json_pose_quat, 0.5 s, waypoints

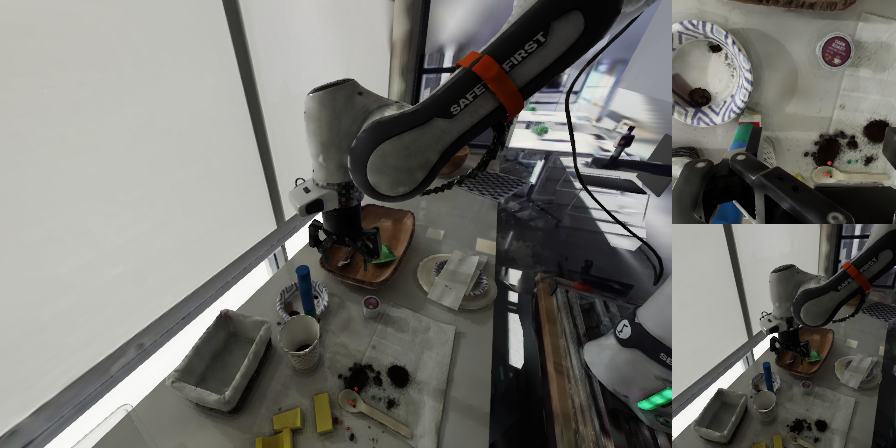R 552 140 216, -2 -3 -100, -98 -18 3, 88. Camera 362 467 579, 45 -70 -56, -86 -51 -6
{"arm": {"position": [0.552, 0.140, 0.216], "rotation": [0.019, 0.768, -0.641, 0.001], "gripper": 0.088}}

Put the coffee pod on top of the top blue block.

{"arm": {"position": [0.509, 0.084, 0.060], "rotation": [0.000, 0.772, -0.636, 0.000]}}
